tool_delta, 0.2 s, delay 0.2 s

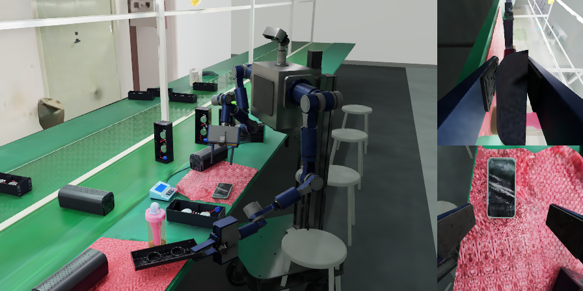R 14 759 1851, -9 91 -41, -98 0 22, 86. L -77 833 1206, -78 0 -62, -1 -100 1, 26. Camera 884, 0 34 94, 100 0 0

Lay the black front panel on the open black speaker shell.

R500500500500500500501 L502501492500500499474
